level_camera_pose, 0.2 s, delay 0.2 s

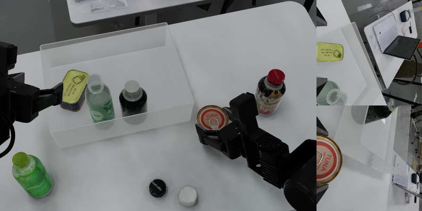R 128 822 457, -48 50 72, 83 1 55, 76. L -240 670 459, 23 58 78, 96 0 -29, 81. Camera 867, 0 85 52, 100 0 0
R532706364452550572583501555076 L440668365523558578596500471081

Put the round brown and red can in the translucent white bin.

R535693360455550574586500552061 L440668365523558578596500471082
